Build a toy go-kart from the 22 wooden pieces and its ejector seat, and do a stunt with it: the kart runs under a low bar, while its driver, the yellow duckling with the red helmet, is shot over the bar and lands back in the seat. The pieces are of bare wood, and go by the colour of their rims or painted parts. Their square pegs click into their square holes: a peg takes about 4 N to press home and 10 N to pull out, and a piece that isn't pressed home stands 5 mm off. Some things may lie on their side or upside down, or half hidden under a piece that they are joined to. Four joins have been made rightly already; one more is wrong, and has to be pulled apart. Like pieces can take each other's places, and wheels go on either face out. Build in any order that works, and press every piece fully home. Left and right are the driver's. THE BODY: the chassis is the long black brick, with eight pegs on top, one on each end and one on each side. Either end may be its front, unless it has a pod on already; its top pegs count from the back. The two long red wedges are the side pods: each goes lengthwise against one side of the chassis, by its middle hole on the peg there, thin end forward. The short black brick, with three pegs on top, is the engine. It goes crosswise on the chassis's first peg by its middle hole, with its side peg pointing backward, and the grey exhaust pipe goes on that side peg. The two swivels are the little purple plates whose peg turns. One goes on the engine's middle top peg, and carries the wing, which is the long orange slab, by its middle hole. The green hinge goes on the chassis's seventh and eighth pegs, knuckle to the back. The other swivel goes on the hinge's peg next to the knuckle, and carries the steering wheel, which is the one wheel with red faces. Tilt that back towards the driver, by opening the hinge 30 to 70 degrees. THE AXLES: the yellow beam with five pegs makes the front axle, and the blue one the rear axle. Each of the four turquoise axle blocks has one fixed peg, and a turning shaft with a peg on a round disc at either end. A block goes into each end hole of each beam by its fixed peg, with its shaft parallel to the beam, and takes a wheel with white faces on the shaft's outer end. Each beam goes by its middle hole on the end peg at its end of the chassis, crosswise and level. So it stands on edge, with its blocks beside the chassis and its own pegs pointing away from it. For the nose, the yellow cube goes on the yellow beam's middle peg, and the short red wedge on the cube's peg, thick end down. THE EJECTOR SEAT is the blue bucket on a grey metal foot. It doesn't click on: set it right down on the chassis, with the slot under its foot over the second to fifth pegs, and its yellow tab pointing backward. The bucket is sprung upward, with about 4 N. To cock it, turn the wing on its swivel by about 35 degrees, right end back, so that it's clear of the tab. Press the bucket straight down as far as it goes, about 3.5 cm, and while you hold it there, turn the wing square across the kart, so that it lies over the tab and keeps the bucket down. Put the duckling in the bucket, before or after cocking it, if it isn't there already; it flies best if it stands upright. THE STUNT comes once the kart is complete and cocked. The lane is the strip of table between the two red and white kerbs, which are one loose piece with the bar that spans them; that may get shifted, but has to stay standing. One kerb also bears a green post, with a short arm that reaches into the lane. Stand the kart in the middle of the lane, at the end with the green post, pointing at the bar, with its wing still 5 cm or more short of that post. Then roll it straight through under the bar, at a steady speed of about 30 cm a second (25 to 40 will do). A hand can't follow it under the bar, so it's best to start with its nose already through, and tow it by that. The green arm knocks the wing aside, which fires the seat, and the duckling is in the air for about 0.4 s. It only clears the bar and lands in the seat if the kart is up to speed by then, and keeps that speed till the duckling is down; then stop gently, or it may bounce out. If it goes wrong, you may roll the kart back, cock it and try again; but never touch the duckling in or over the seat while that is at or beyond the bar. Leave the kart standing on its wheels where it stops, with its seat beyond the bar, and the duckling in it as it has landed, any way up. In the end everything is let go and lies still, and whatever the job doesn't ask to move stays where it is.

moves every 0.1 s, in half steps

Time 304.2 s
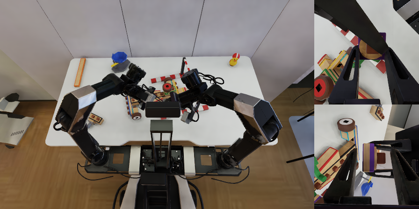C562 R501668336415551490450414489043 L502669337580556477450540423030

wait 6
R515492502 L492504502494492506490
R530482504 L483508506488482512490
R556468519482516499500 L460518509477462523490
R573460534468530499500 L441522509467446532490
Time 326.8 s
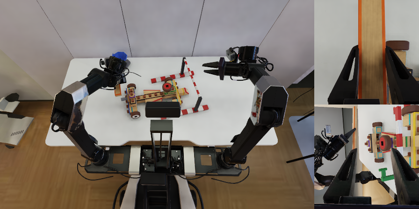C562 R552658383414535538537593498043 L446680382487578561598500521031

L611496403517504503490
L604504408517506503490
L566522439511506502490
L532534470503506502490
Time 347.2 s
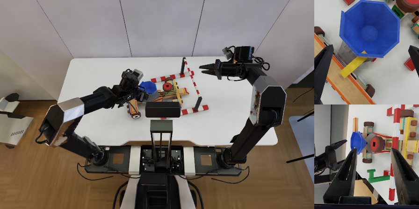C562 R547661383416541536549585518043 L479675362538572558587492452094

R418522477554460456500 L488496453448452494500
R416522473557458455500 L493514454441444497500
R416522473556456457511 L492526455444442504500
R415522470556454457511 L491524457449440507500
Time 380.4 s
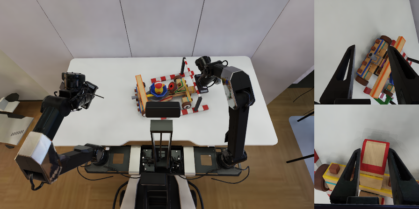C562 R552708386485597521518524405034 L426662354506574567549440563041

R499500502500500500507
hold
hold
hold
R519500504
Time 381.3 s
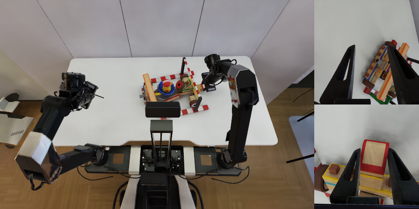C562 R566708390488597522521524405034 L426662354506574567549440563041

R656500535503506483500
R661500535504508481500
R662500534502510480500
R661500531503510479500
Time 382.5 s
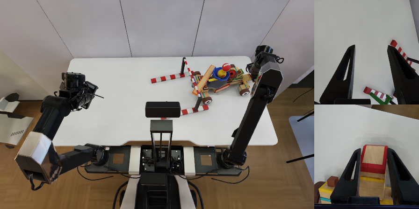C562 R637707406528591530520525405034 L426662354506574567549440563041

R520506498
R510506494
R506506494
R504506493
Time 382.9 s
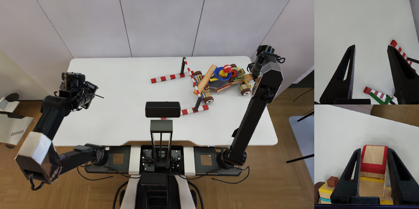C562 R639707407528591530520525405034 L426662354506574567549440563041

R504506493
R504506493
R504506493
R503506495
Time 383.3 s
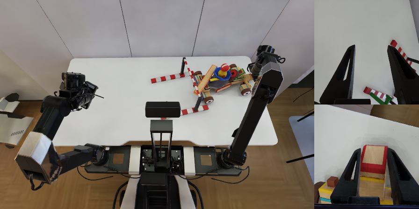C562 R639707407528591530520525405034 L426662354506574567549440563041

R503504495
R500504496
R500504496
R500504496
R500504496
R500502496
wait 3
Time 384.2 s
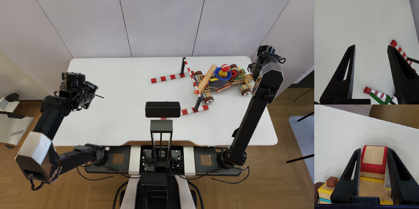C562 R640707406528591530520525405034 L426662354506574567549440563041

hold
hold
R498500499501500498521
R497500501501500498521
R497496505503500499513
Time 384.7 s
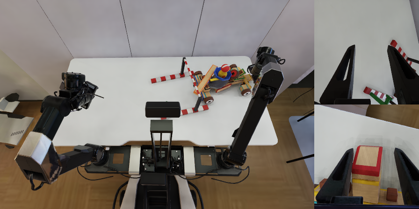C562 R640709404528592527520522405053 L426662354506574567549440563041

R500490512
R501490510
R500494507
R500496504
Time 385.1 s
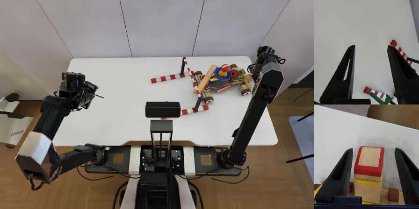C562 R640708405529592528520523405054 L426662354506574567549440563041

R497488501503500499500
R495482497504498500500
R491470492511496502500
R488466488517494503500
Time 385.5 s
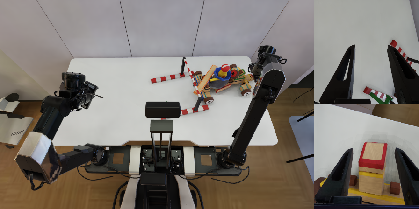C562 R639705405528590532521527406054 L426662354506574567549440563041

R486460485524492503500
R490456482528490503500
R491464480524492503500
R493472484520494502500
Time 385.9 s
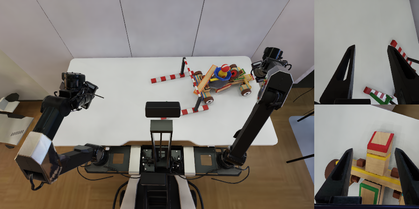C562 R636696404523583552527546415054 L426662354506574567549440563041

R496490491511496502500
R500500493
R500504496
hold
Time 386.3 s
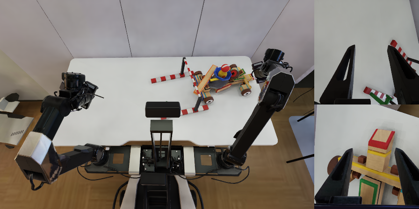C562 R635695403522581554527548417054 L426662354506574567549440563041

hold
hold
hold
hold
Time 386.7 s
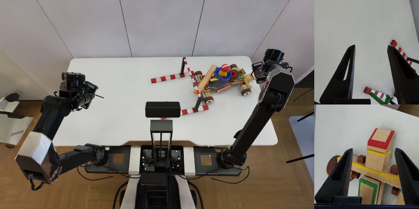C562 R635696403522581554527548417054 L426662354506574567549440563041

hold
hold
hold
hold
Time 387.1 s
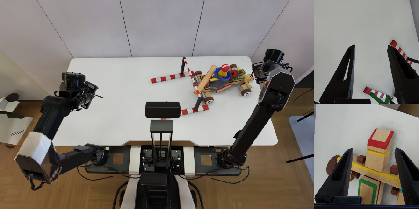C562 R635696403522581554527548417054 L426662354506574567549440563041

hold
hold
hold
hold
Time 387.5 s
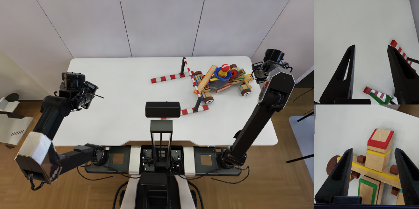C562 R635696403522581554527548417054 L426662354506574567549440563041

done
